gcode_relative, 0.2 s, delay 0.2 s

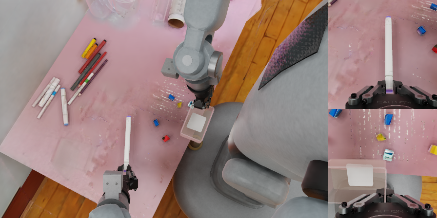R 161 -71 72, -26 -2 -97, 7 -100 1, 3. L 307 204 43, 22 -45 -87, -90 -43 0, 14. Camera 173 212 950, 12 -24 -96, -90 -44 0

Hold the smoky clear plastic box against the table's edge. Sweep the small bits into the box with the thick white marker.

T1 G91 G1 X-18.1 Y9.6 Z-0.5 A0.4 B0.4 C-1.2 S0.0
T2 G91 G1 X-0.4 Y-4.8 Z-0.1 A-0.1 B0.2 C-1.0 S0.0
